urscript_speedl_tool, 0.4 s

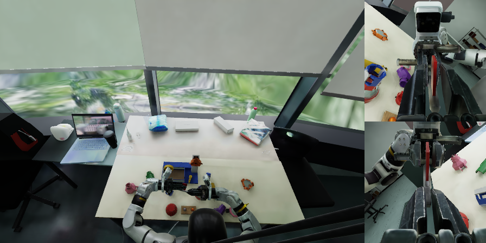R 37 840 320, -100 0 6, 4 64 77, 6. L 14 813 341, 100 -1 -6, -5 -64 -76, 12. Camera 1016, 0 71 70, 100 0 0

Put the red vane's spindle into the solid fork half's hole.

speedl(in_tool([0.000, 0.000, 0.000, 0.00, 0.00, 0.00]), a=5) # right
rq_move(255) # right
speedl(in_tool([0.000, -0.001, -0.029, 0.00, 0.00, 0.00]), a=5) # left
rq_move(214) # left
